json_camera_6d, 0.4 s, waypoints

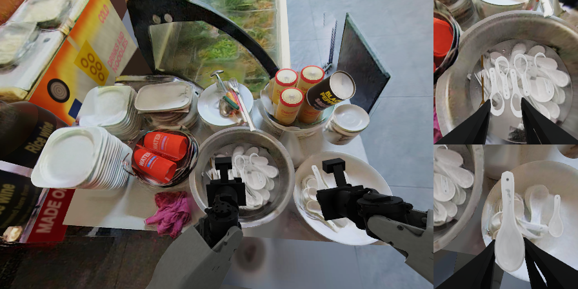R 307 146 534, 9 9 99, 98 -20 -7, 38. L 33 114 589, 9 -24 97, 99 -7 -11, 41. Base. Camera 737, -14 -43 -89
{"right": {"position": [0.307, 0.146, 0.534], "rotation": [-0.195, -0.975, 0.108, 0.977, -0.203, -0.069], "gripper": 0.038}, "left": {"position": [0.033, 0.114, 0.589], "rotation": [-0.096, -0.969, -0.228, 0.991, -0.073, -0.110], "gripper": 0.041}, "base": [0.000, 0.000, 0.000]}

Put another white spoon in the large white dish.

{"right": {"position": [0.354, 0.156, 0.531], "rotation": [-0.163, -0.985, 0.054, 0.984, -0.167, -0.066], "gripper": 0.031}, "left": {"position": [0.082, 0.095, 0.593], "rotation": [-0.164, -0.951, -0.262, 0.986, -0.151, -0.072], "gripper": 0.041}, "base": [0.000, 0.000, -0.001]}
